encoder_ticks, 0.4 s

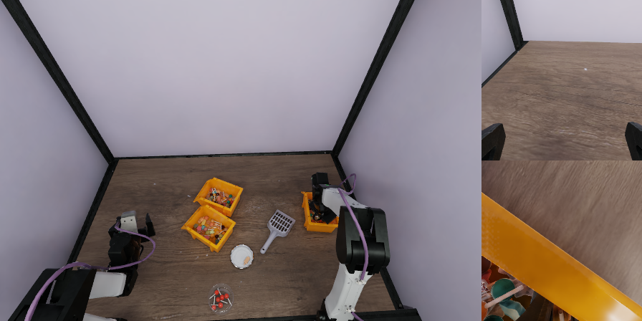R joints -8 112 72 -38 22 51, 379 -418 23, 13 -40 -91, -88 -47 8, 12. L joints -4 89 13 62 -15 -2, 361 330 97, 95 20 -23, 20 -98 -5, 87. Camera -55 -30 873, 66 -5 -75, -5 -100 1
1961,3322,2870,1611,2298,2626,12,2000,3058,2192,2756,1872,2027,87

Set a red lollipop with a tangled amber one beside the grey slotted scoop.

1976,3276,2905,1544,2310,2640,9,2000,3058,2192,2756,1872,2027,88
